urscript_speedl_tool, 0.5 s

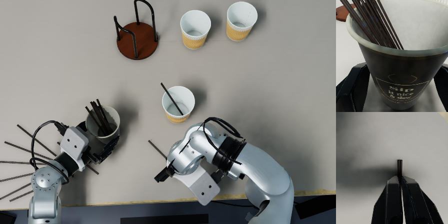R 27 927 178, -1 100 3, -73 1 -69, 3. L -139 898 265, 63 26 73, 76 -1 -65, 61. Camera 939, 0 95 32, 100 0 0

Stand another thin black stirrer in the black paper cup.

speedl(in_tool([-0.001, 0.001, -0.074, 0.00, -0.01, 0.00]), a=5) # right
rq_move(255) # right
speedl(in_tool([0.000, 0.000, 0.000, 0.00, 0.00, 0.00]), a=5) # left
rq_move(74) # left
